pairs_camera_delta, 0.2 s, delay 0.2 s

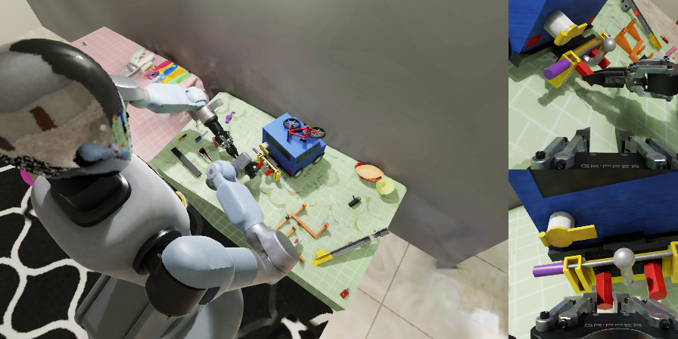R 20 -16 1295, 45 -10 89, 61 76 -22, 18. L -79 -59 1299, 58 81 10, -33 35 -88, 27. Camera 1122, 0 -55 -84

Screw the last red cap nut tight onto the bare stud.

R: position x=+2 y=-1 z=+0 rotation rx=+10.5 ry=-7.2 rz=+4.6 grip=-12 | L: position x=+0 y=+0 z=+0 rotation rx=+0.1 ry=+0.0 rz=+0.1 grip=-1
